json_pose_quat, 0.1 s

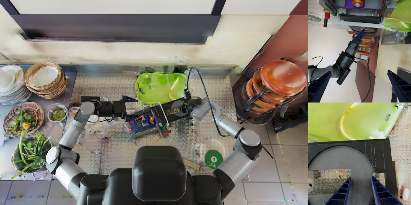R 513 -232 69, 47 17 -86, 34 -94 -1, 36. L 439 74 212, 15 -91 -38, 96 22 -15, 102. Camera 44 -2 1171, 41 -2 -91, 0 -100 2
{"right": {"position": [0.513, -0.232, 0.069], "rotation": [0.047, -0.951, -0.164, -0.257], "gripper": 0.036}, "left": {"position": [0.439, 0.074, 0.212], "rotation": [0.393, 0.485, 0.675, -0.393], "gripper": 0.102}}

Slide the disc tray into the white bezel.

{"right": {"position": [0.511, -0.224, 0.068], "rotation": [0.048, -0.951, -0.166, -0.255], "gripper": 0.000}, "left": {"gripper": 0.103}}
